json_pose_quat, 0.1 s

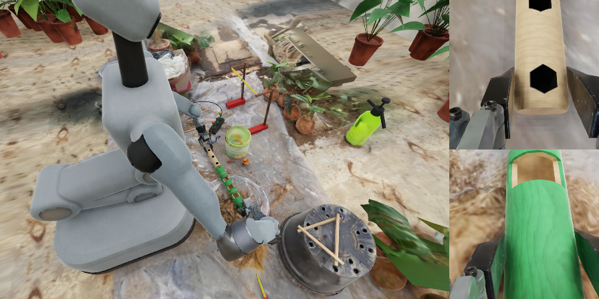R 302 -190 28, -9 72 -68, 99 13 1, 52. L 250 230 30, 9 -72 -69, -99 -14 2, 38. Camera 61 -565 1149, 21 56 -80, 94 -35 0
{"right": {"position": [0.302, -0.190, 0.028], "rotation": [0.297, -0.604, -0.690, -0.264], "gripper": 0.052}, "left": {"position": [0.250, 0.230, 0.030], "rotation": [0.266, 0.695, -0.601, 0.292], "gripper": 0.038}}

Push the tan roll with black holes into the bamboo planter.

{"right": {"position": [0.300, -0.189, 0.027], "rotation": [0.298, -0.604, -0.691, -0.262], "gripper": 0.011}, "left": {"position": [0.251, 0.221, 0.029], "rotation": [0.267, 0.695, -0.600, 0.293], "gripper": 0.000}}
